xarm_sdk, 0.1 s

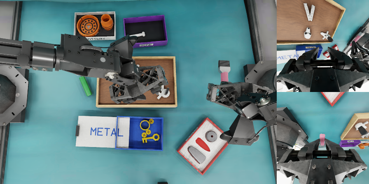R -4 -268 100, 42 -4 -91, 9 100 0, 18. L -19 -36 109, -11 -42 -90, 26 -89 38, 36. Camera -128 -3 673, 20 0 -98, -2 -100 0
right.set_servo_cartesian([-4.2, -267.6, 100.3, -179.8, 24.8, 175.1])
right.set_gripper_position(246)
left.set_servo_cartesian([-19.3, -35.8, 109.4, 157.1, 11.8, 11.3])
left.set_gripper_position(482)

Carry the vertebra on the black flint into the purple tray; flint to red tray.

right.set_servo_cartesian([-4.2, -267.6, 100.1, -179.8, 24.8, 175.1])
right.set_gripper_position(0)
left.set_servo_cartesian([-14.3, -43.3, 104.6, 161.1, 15.9, 22.2])
left.set_gripper_position(478)
